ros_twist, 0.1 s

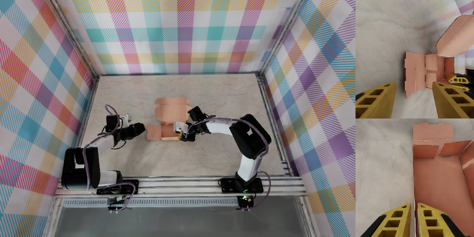R 256 -6 39, -2 67 -74, 100 1 -2, 7. L 290 207 67, 48 -60 -64, 4 -71 70, 49. Camera -162 0 963, 50 0 -86, -1 -100 -1

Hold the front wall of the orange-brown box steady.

right_twist: {linear: {x: 0.000, y: -0.003, z: 0.006}, angular: {x: -0.01, y: 0.02, z: 0.00}}
right_gripper: {position: 0.004}
left_twist: {linear: {x: 0.007, y: -0.006, z: -0.011}, angular: {x: 0.00, y: 0.00, z: 0.00}}
left_gripper: {position: 0.050}
